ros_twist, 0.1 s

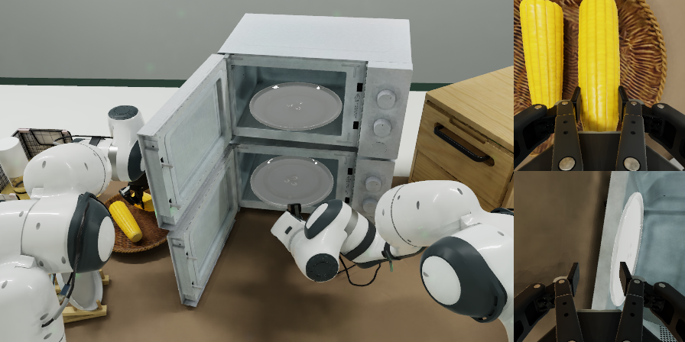R 680 28 56, 87 23 -44, 43 11 90, 52. L 694 441 91, 18 7 -98, 68 -73 8, 41. Camera -266 -16 967, 78 11 -61, 11 -99 -4

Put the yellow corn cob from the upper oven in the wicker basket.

right_twist: {linear: {x: 0.000, y: 0.000, z: 0.000}, angular: {x: 0.00, y: 0.00, z: 0.00}}
right_gripper: {position: 0.052}
left_twist: {linear: {x: -0.016, y: -0.019, z: -0.047}, angular: {x: 0.00, y: 0.00, z: 0.00}}
left_gripper: {position: 0.002}
